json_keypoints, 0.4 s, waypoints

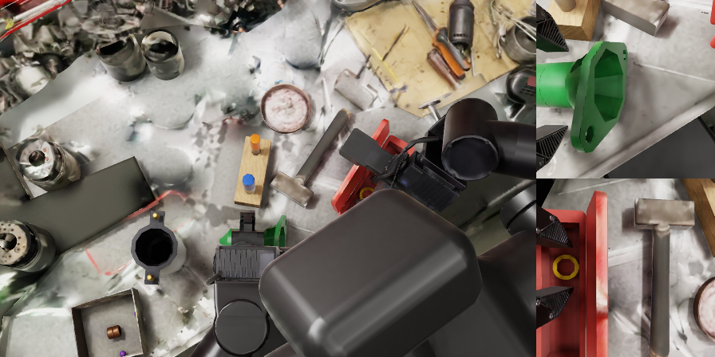R 206 -213 37, 18 9 -98, 46 -89 0, 45. L 239 39 26, 23 -8 -97, -83 51 -24, 81. Camera 99 71 1203, 19 -11 -98, -49 -87 0
{"right": {"points": [184.3, -224.3, 154.5, 191.2, -184.1, 37.0, 221.2, -242.0, 37.1]}, "left": {"points": [210.9, 48.4, 142.5, 196.5, 64.5, 14.0, 280.5, 13.2, 38.1]}}

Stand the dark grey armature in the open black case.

{"right": {"points": [183.3, -223.6, 141.0, 189.9, -183.1, 23.6, 220.0, -241.5, 23.5]}, "left": {"points": [203.4, 52.7, 191.6, 189.7, 68.8, 63.1, 273.7, 17.6, 87.7]}}
